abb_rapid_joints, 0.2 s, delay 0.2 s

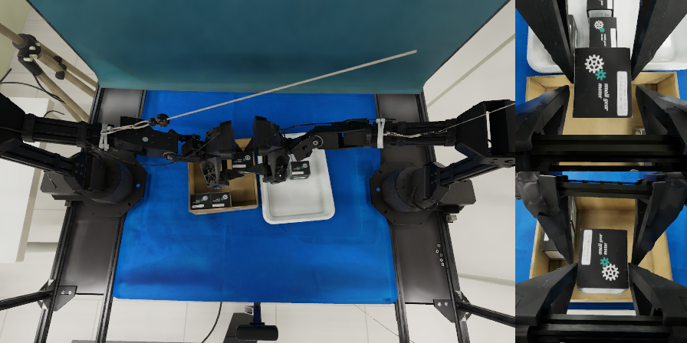R joints -10 3 25 -142 -19 133, 44 27 174, -7 75 -66, 99 10 1, 47. L joints 6 -9 40 -5 15 5, 42 52 157, 6 -69 -72, -99 -10 1, 64. Camera -172 -2 802, 28 1 -96, 3 -100 0
T_ROB_R: MoveAbsJ [-9.7,3.0,24.7,-141.9,-19.0,133.0], vmax, fine, tool0;
T_ROB_R: g_MoveTo 47.3;
T_ROB_L: MoveAbsJ [6.5,-8.7,39.8,-4.9,15.1,4.8], vmax, fine, tool0;
T_ROB_L: g_MoveTo 64.3;

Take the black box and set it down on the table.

T_ROB_R: g_MoveTo 43.8;
T_ROB_L: MoveAbsJ [6.5,-8.4,40.7,-4.7,15.0,4.4], vmax, fine, tool0;
T_ROB_L: g_MoveTo 53.1;
